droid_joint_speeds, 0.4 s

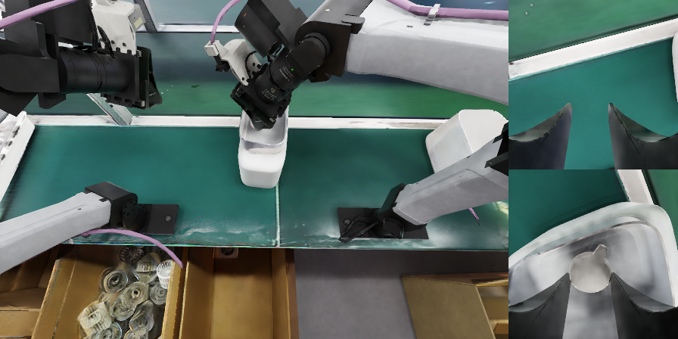R joints 55 92 78 -47 -5 -7, 206 -4 167, 21 45 -87, 89 -45 -1, 40. L joints -22 52 55 -49 -5 -5, 227 232 215, 68 -18 -71, -25 -97 0, 36. Camera -87 2 567, 38 1 -92, 2 -100 -1

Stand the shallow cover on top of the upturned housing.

[0.00, 0.05, -0.01, 0.01, 0.00, -0.01, 0.66, 0.00, 0.00, 0.00, 0.00, 0.00, 0.00, 0.58]
